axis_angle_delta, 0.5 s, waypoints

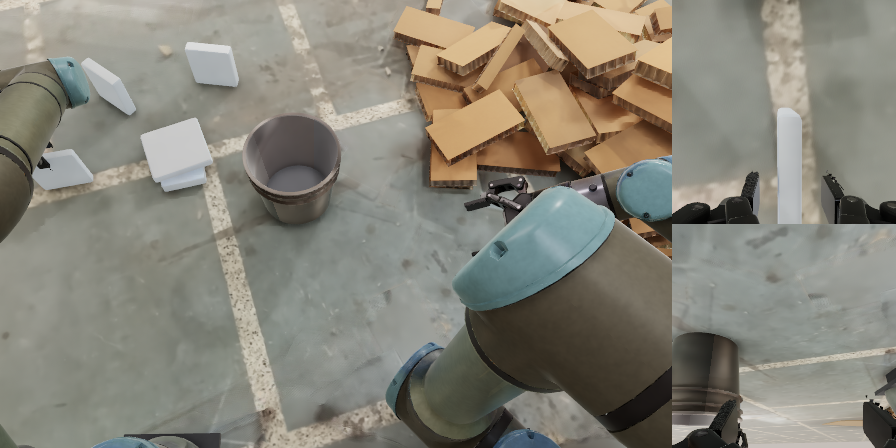R 380 -247 202, 0 84 -54, -100 0 0, 87. L 606 567 117, -1 0 -100, -98 -19 1, 46. Camera -4 -18 1017, 44 0 -90, -1 -100 0

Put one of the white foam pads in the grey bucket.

right position: 0.0 0.0 0.0
left position: 0.1 0.0 -1.0; rotation: 0.10 -0.76 0.64 0.5; gripper: 0.0
